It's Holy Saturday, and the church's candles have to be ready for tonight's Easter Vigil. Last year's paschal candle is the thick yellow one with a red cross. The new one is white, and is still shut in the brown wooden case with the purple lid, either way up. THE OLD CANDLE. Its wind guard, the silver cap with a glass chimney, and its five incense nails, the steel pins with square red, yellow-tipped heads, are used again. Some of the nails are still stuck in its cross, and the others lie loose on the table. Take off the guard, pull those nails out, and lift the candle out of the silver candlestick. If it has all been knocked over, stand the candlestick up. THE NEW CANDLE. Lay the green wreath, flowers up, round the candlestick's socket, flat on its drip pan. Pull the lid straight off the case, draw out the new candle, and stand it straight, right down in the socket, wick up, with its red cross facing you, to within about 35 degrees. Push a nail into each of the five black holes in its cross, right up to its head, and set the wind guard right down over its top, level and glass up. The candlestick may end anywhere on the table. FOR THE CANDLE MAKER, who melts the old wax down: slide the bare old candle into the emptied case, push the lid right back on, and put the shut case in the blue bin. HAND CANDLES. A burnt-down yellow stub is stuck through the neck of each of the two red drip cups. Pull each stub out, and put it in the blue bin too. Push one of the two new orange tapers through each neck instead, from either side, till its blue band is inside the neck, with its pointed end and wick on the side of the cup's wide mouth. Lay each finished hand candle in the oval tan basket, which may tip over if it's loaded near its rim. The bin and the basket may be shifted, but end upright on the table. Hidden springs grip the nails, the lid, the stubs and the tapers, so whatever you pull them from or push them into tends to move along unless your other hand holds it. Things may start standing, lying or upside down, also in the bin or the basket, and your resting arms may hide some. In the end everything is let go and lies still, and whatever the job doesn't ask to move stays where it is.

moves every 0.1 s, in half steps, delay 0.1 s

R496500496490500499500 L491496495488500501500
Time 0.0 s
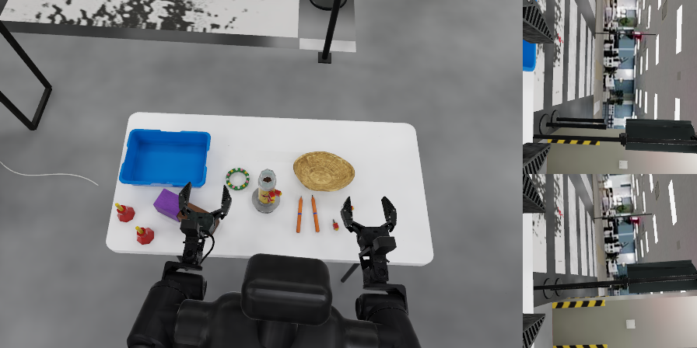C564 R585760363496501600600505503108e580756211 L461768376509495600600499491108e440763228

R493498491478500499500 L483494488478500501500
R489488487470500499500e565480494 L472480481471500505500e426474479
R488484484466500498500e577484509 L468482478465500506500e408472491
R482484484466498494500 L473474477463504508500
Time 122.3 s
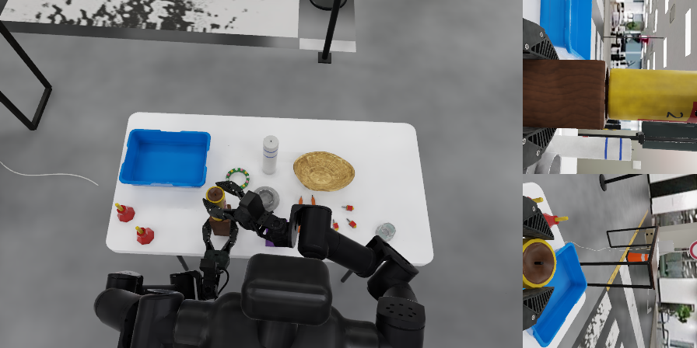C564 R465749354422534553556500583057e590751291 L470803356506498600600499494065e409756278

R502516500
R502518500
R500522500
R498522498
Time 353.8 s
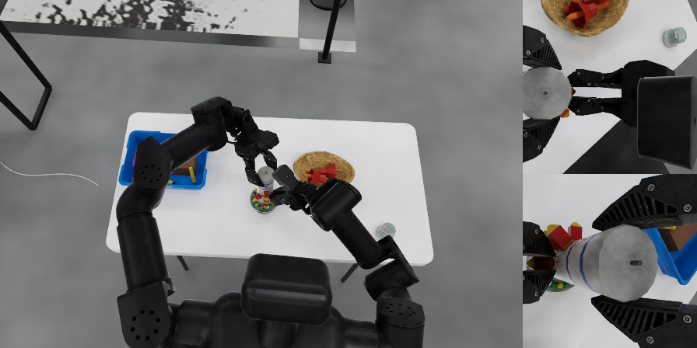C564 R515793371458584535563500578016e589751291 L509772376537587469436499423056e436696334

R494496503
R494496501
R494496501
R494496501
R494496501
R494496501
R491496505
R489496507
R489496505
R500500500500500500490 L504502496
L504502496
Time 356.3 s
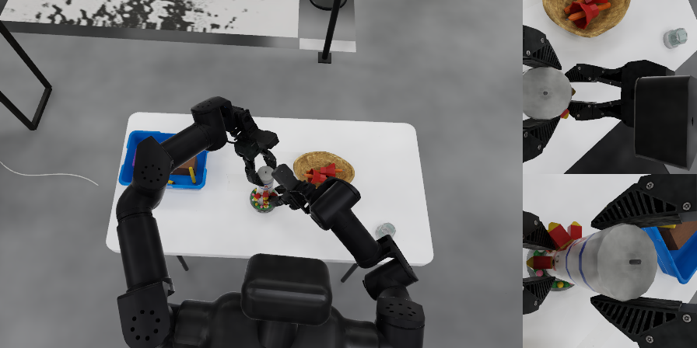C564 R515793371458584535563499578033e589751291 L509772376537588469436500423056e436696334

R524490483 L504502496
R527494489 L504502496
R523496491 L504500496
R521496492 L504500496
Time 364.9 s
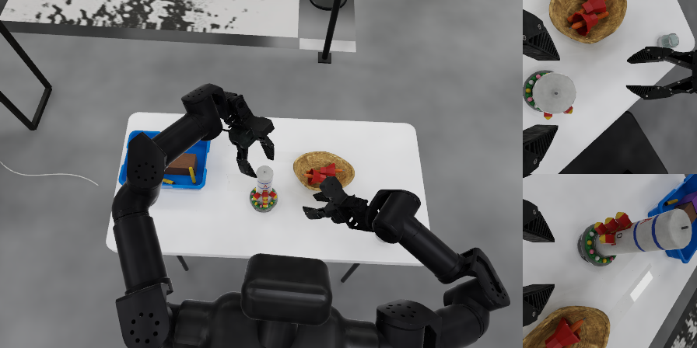C564 R549784359455579541567500574054e631725274 L505760379537587469436500423077e435692334

R548506483502502500507
R557504480502502502506
R577512477500504500505
R548508483
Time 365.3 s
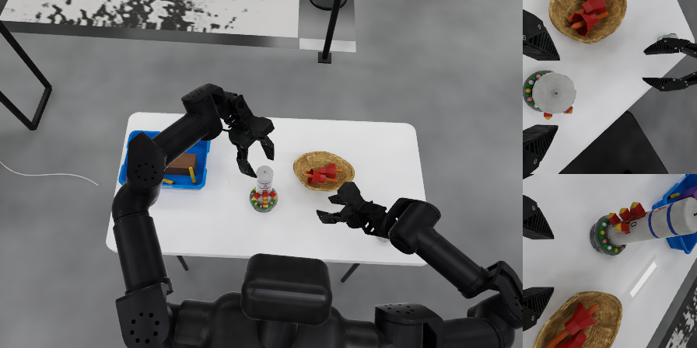C564 R560784357455578543568500573059e638716265 L505760379537587469436500423077e435692334

R548512481500502500512
R557512480502502502512
R577520475500502500509
R553516480
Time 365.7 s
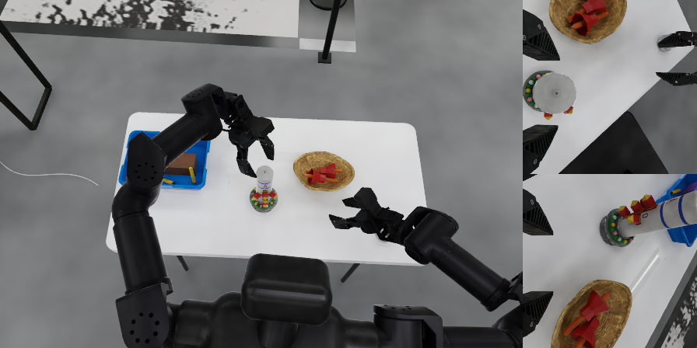C564 R570785354454576545569499572070e642704258 L505760379537587469436500423077e435692333

R553520480498504500511
R557518480502504502511
R575528475500504500509
R551524478
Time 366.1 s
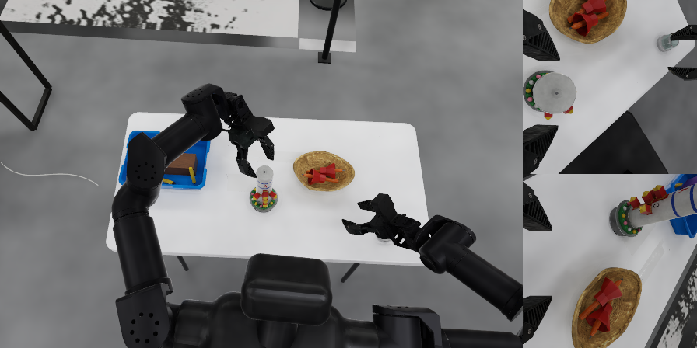C564 R582788352454575547571499571080e643694254 L505760379537587469436500423077e435692333

R551524480498502500500
R557522480500502504500
R575530475
R551524480498502500500
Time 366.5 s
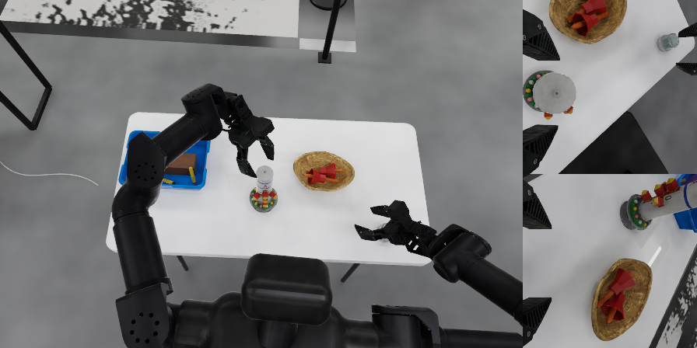C564 R593792348453574548571500570081e643688252 L505760379537587469436500423077e435692333

R546524483500504500500
R554526482
R571536476500504502500
R546524483
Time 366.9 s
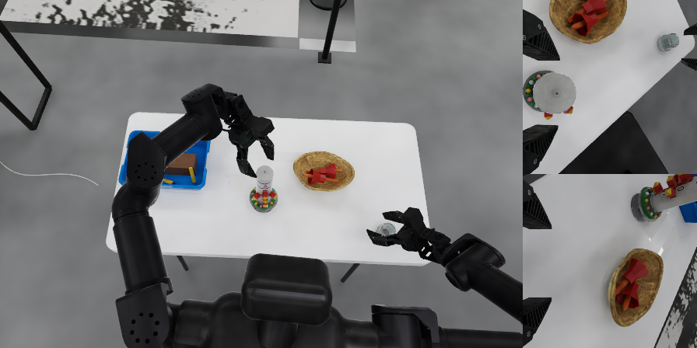C564 R604796346453573550573500568081e643687252 L505760379537587469436500423077e435692333

R544528481
R550530482502502502500
R567542478
R541532481
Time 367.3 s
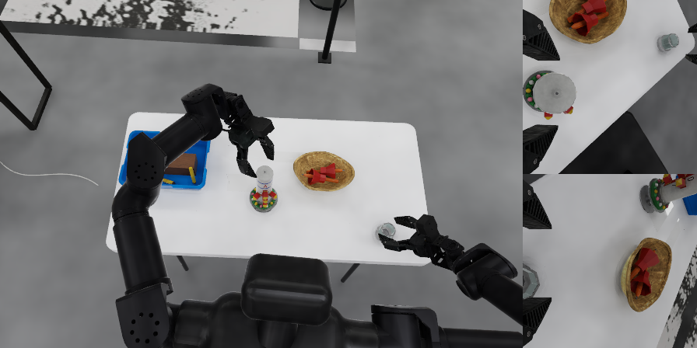C564 R614801343454572552574499567081e643690251 L505760379537587469436500423077e435692333

R534536488500502502500
R531540490
R536548486
R527536491500502502500
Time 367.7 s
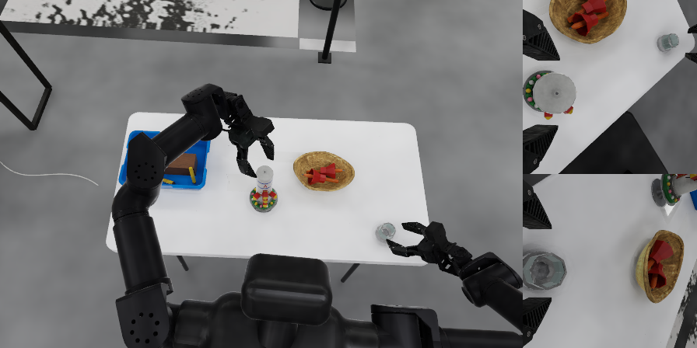C564 R621808341454572552575500567081e643696251 L505760379537587469436500423077e435692333

R515522494
R502522498
R493520505
R491518509
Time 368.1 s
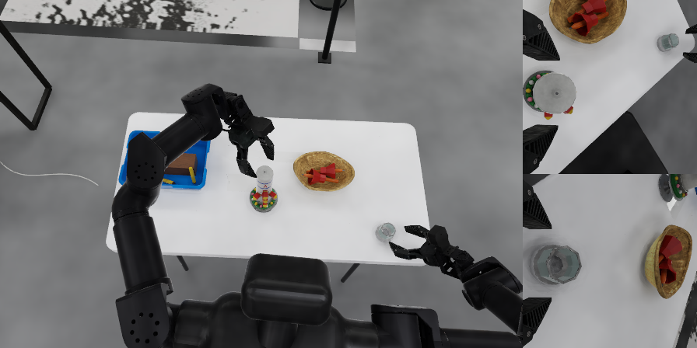C564 R623813341454571552575500566081e643701251 L505760379537587469436500423077e435692333

R493512511
R493512509
R493512509
R493512509
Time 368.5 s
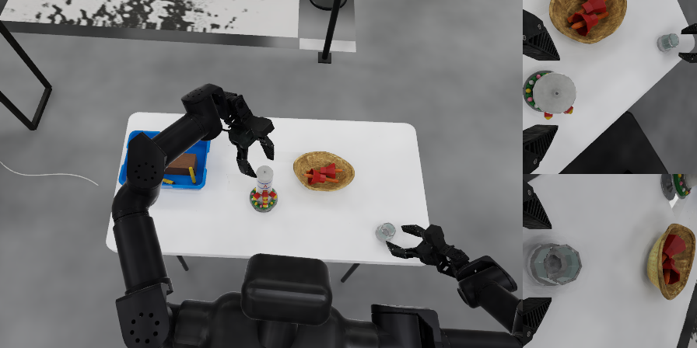C564 R622815343454571553575500566081e642704252 L505760379537587469436500423077e435692333

R493510507
R496506504
hold
hold
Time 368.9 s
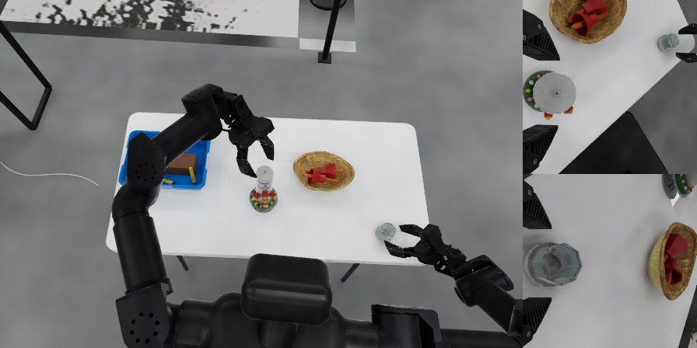C564 R622816343454571553575500566081e642707252 L505760379537587469436500423077e435692333

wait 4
R493508511
R486518520
R481520522
R484516518
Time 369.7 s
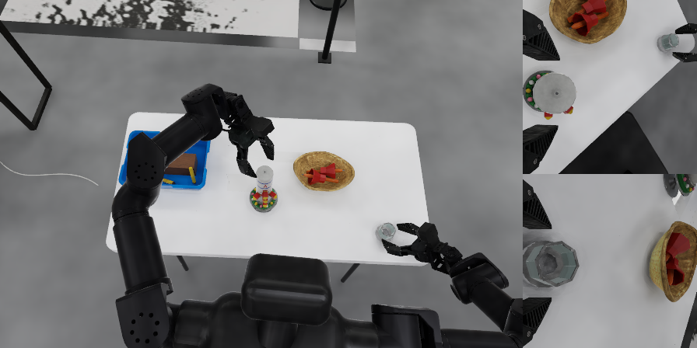C564 R619819346453571552575500566081e641710253 L505760379537587469436500423077e435692333

R488512515
R493506511
R495506507
R495508507
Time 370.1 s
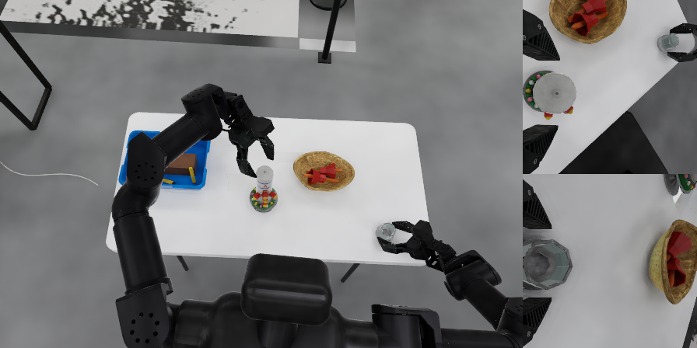C564 R617821348453571552575500566081e640714254 L505760379537587469436500423077e435692333

R493510509
R495510509
R493510509
R495506505
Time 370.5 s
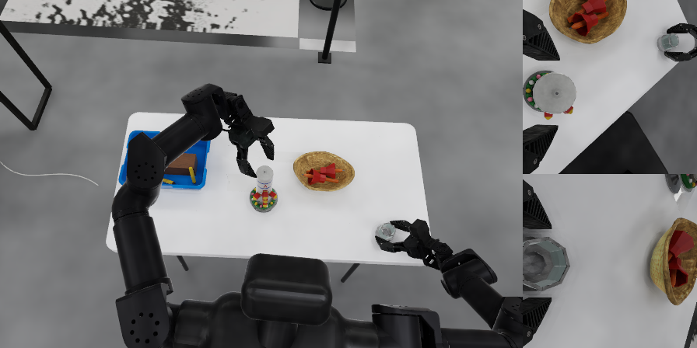C564 R616824350453571552575500566081e639716254 L505760379537587469436500423077e435692333

R498502504502502500468
R502500502502502500468
R500500498500500500474
R500502498500500500486
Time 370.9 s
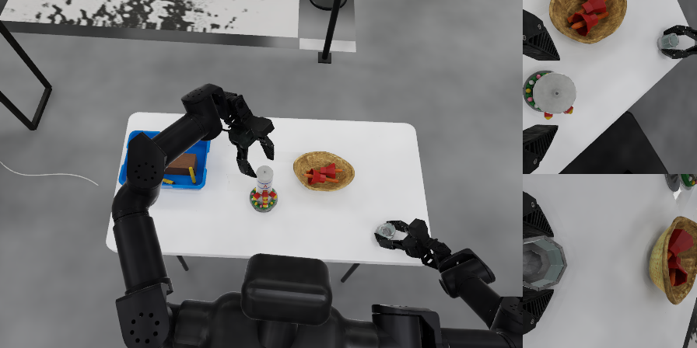C564 R616824350454571553575500566063e640715254 L505760379537587469436500423077e433691333

R500502498500500500486
R500502498500500500486
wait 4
R498472500 L475486493
R496442500 L451474486
R481426510500502500490 L437472485
R466430514 L438478481
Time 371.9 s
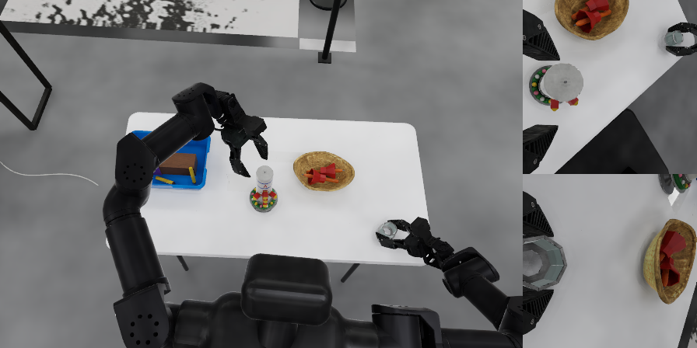C564 R615816350455571553576500565063e641709253 L497756378538587469436500423077e427689331

R452432517502502500490 L436482480
R472452515 L461490487
R464456514 L463502488
R456452517502504500490 L450512482
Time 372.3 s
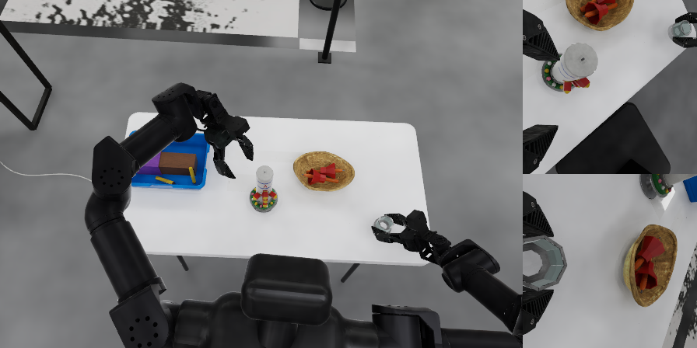C564 R608807351456572553577501563063e643701253 L487754375538587469436500423077e418688327

R443436524 L434516482
R460456515502502500490 L457510485
R460458517 L469514488
R450454518502504500490 L467518488
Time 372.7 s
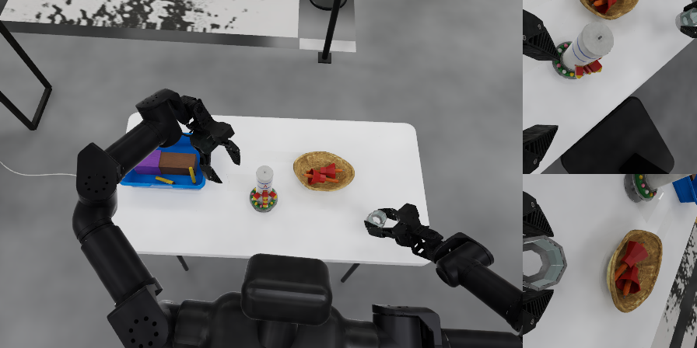C564 R599800354457572555579500561063e643697253 L477756372537587469436500423077e411689324

R439442525504504500490 L457524487
R458458517 L473518489
R456458517502502500490 L491508495
R450456518502506500490
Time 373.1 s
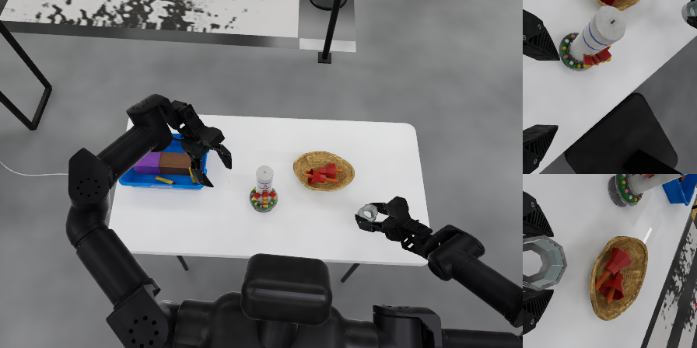C564 R591792357460572556581500558063e643696254 L472760371537587469436500423077e408690322

R433444524
R452460519504502502490
R454460519
R446458518502504500490
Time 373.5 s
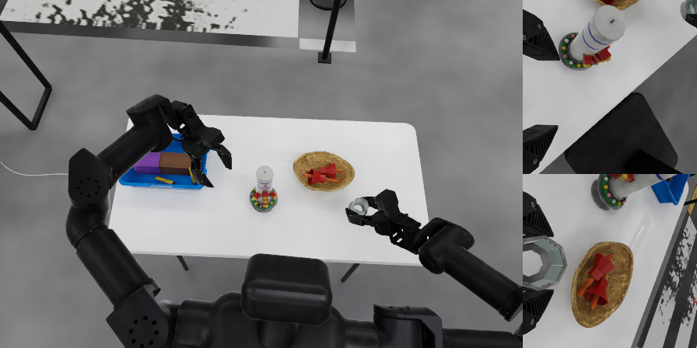C564 R581786360461572558583500556063e643699255 L472760371537587469436500423077e408690322

R431446524504504500490
R450458518
R450460518504502502490
R445460520502506500490
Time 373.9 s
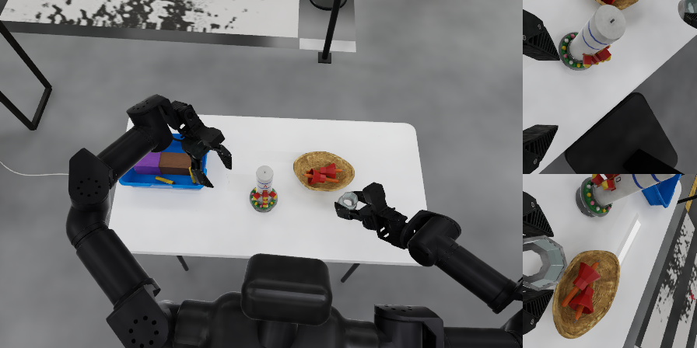C564 R572779363464572559585499553063e641705259 L472760370537587469436500423077e408690322

R427450524
R449460520e483550528
R451460520504502500490e476552533
R443462520502506500490
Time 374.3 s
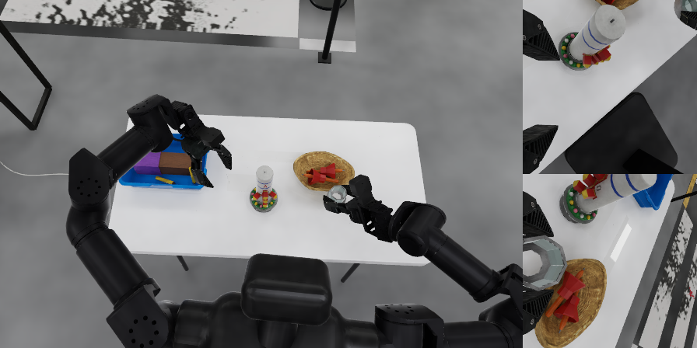C564 R561773366466572560586499551063e638715266 L472760370537587469436500423077e408690322

R427454522504504502490
R450464518
R450468516502502502490
R445468520500506500490
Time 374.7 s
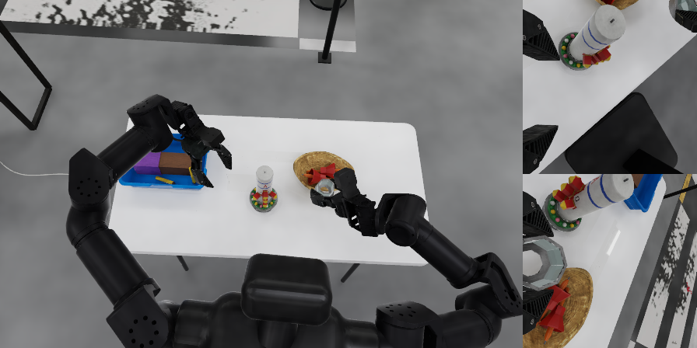C564 R551767369468571562588499548063e631724276 L472760370537587469436500423077e408690322

R429462522502504502490
R450470516
R450474514502502500490
R443472520502506498490
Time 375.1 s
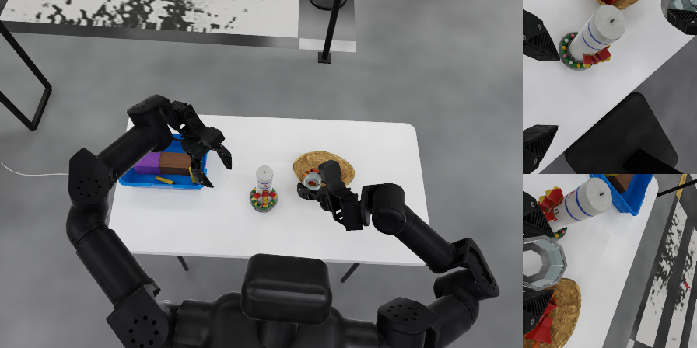C564 R540762372470571563590498544063e622729286 L472760370537587469436500423077e408690322

R425466519502504502490
R450474514
R450478516502502500490
R443476520502506498490
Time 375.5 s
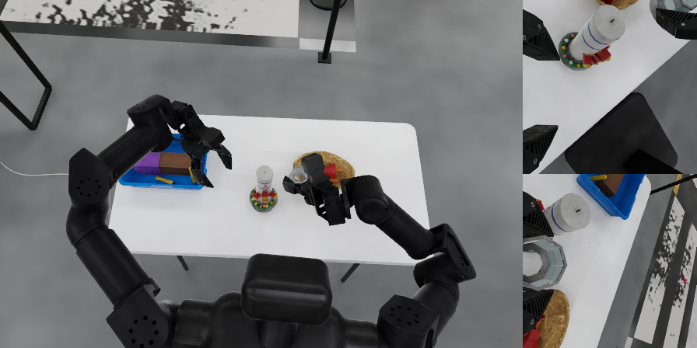C564 R530758376472571565591498541063e612731296 L472760370537587469436500423077e408690322

R429474518
R429476520500504502490
R435480521500506502490
R444484514
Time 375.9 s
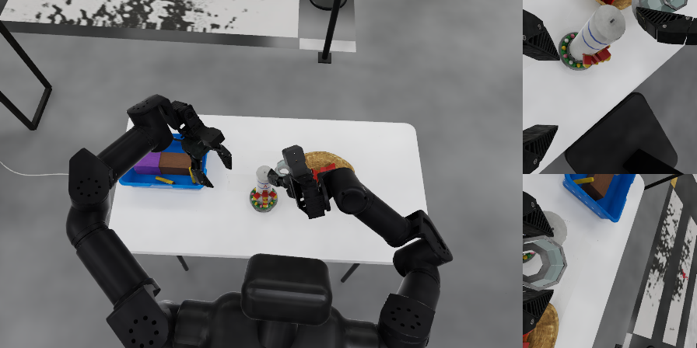C564 R516754379474571565592499538063e601732304 L472760370537587469436500423077e408690322

R458492511502502500490 Le504490500
R464496512502504498490 Le504490500
R467500510
R473498509502502500490
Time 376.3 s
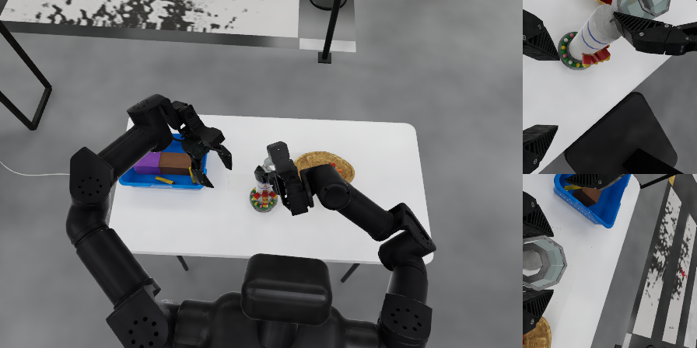C564 R508754381475571566593498537063e594732308 L472760370537587469436500423077e409689322

R487496507
R492502503e503486506
R496508504e507486507
R497510506
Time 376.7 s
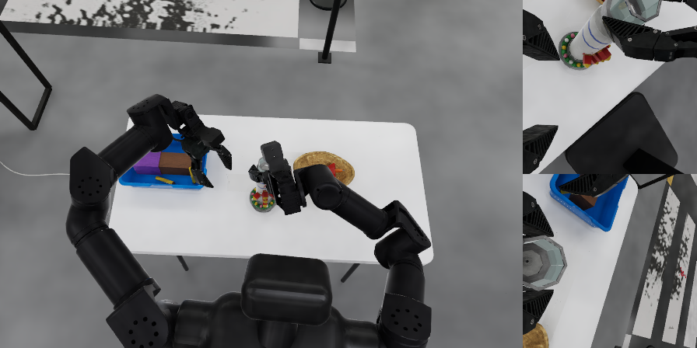C564 R506756382476570567593498536063e592732309 L472760370537587469436500423077e409689322

R496510504
R494510503
R492510501
R496506502
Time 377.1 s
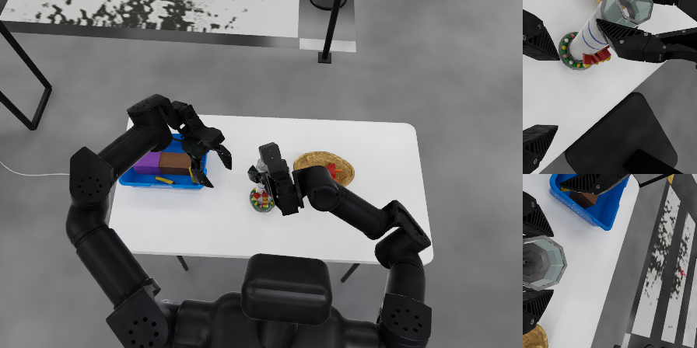C564 R505758382476570567593498536063e592732309 L472760370537587469436500423077e409689322

hold
hold
hold
R500500500500502502490
R502504500502500504490
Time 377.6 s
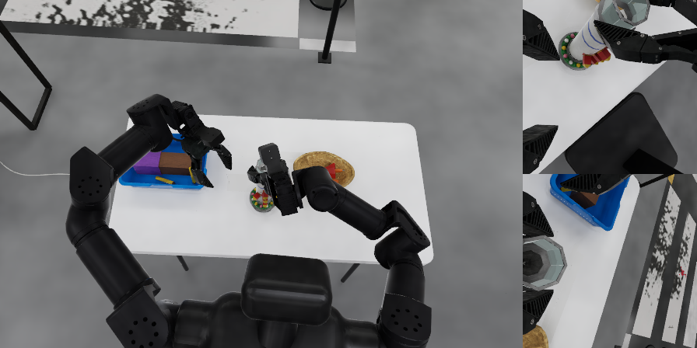C564 R505758382476570567594498535063e592732309 L472760370537587469436500423077e409689322

R502506500502500504490
R506506501502500504490
R504506500
R504508500
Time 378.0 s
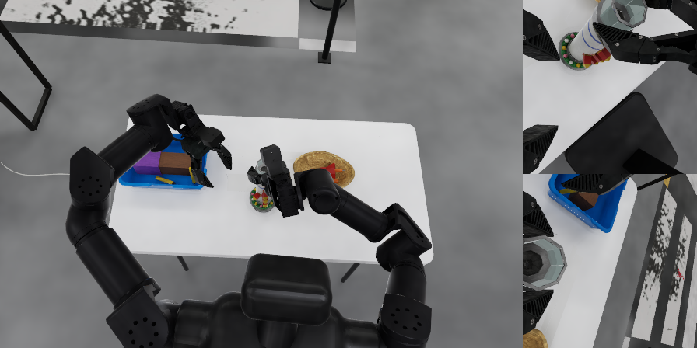C564 R505760382474569567593500536063e593733307 L472760370537587469436500423077e409689322

R502506500
R502506500
R502512500
R502514500
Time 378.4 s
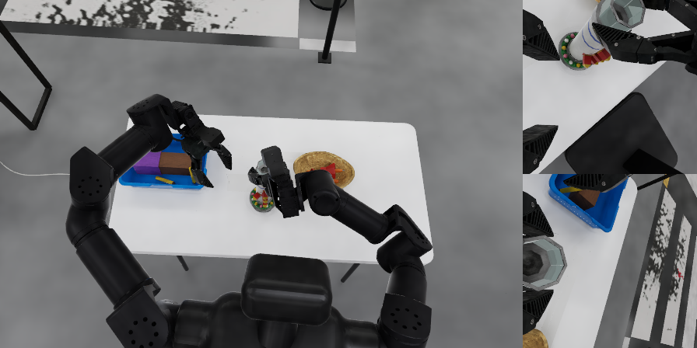C564 R505761383473569568593500536063e594734307 L472760370537587469436500423077e409689322

R502512498
R504512500
R502514500
R502512500
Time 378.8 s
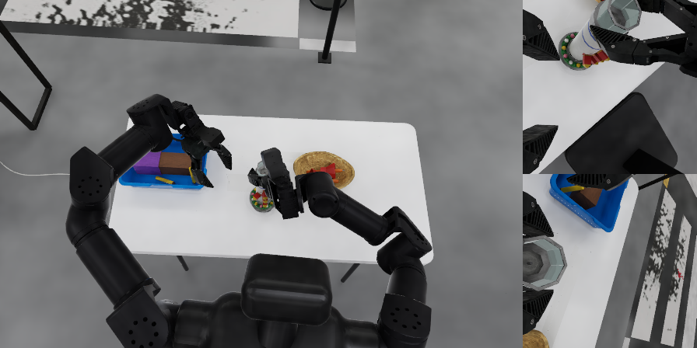C564 R505764383473569568593500536063e594735306 L472760370537587469436500423077e409689322

R502506500
R502506498
R500500500
hold
hold
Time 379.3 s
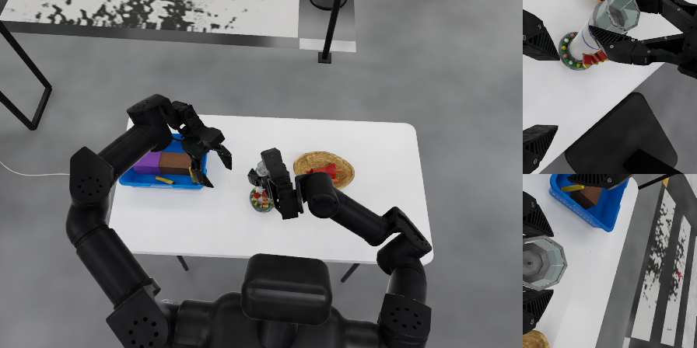C564 R505763383473569568593501536063e594735306 L472760370537587469436500423077e409689322

hold
R500500500500500500521
R500500500502500500521
R500500500502500500518
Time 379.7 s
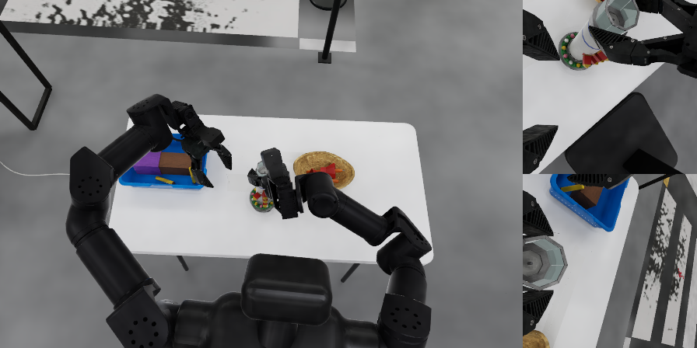C564 R505764383474568568593500536075e594735306 L472760370537587469436500423077e409689322

R500500498500500500508
hold
hold
hold
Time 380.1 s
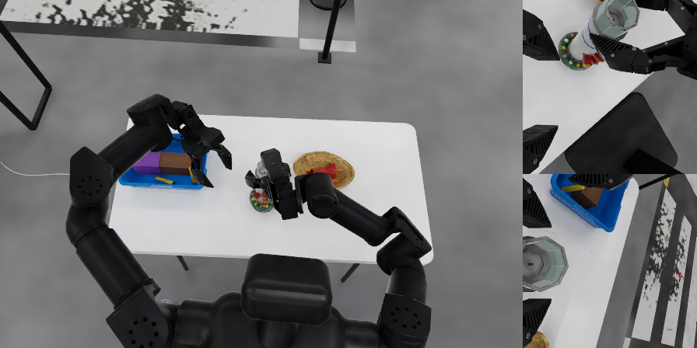C564 R505764383474569568593500536083e594735306 L472760370537587469436500423077e409689322

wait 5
R506480487
R511460471
R512446465
R512442465
R512438467
